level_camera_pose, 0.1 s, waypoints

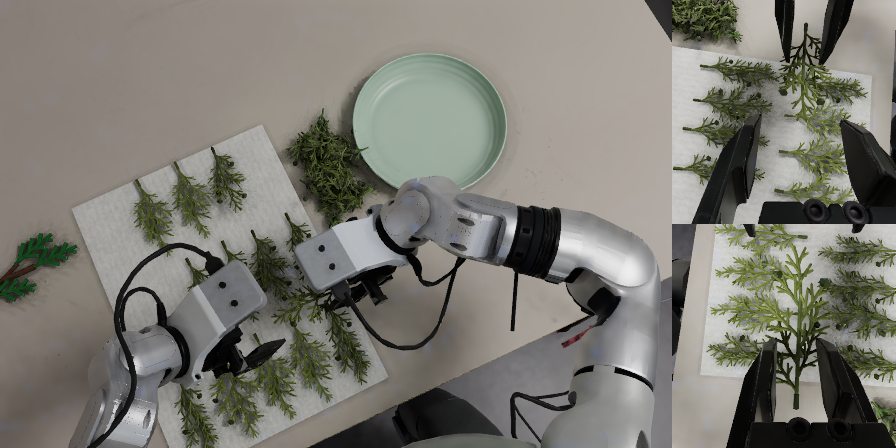R -11 835 175, -58 74 -34, -49 2 87, 25. L -75 807 142, 62 69 36, 51 0 -86, 53. Camera 926, 0 96 29, 100 0 0
R497709294442574466451502587025 L481702286562569536551500414053

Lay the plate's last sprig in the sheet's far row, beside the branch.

R497709294441573466452502588000 L482702286562569537552499414054
